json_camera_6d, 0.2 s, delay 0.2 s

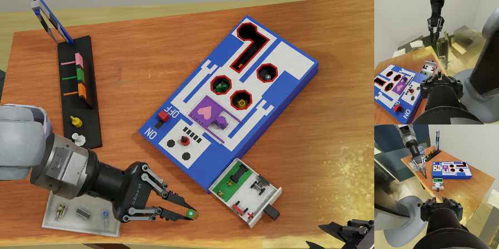R 176 152 711, -26 -4 96, 67 -72 15, 25. L 3 138 813, 83 38 41, -34 92 -17, 13. Camera 850, -19 -37 -91
{"right": {"position": [0.176, 0.152, 0.711], "rotation": [-0.691, -0.689, -0.216, 0.673, -0.723, 0.155], "gripper": 0.025}, "left": {"position": [0.003, 0.138, 0.813], "rotation": [0.444, 0.004, -0.896, -0.343, 0.924, -0.166], "gripper": 0.013}}

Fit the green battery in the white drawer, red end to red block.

{"right": {"position": [0.176, 0.152, 0.711], "rotation": [-0.692, -0.689, -0.216, 0.673, -0.723, 0.154], "gripper": 0.026}, "left": {"position": [0.029, 0.131, 0.804], "rotation": [0.516, 0.284, -0.808, -0.435, 0.900, 0.039], "gripper": 0.000}}
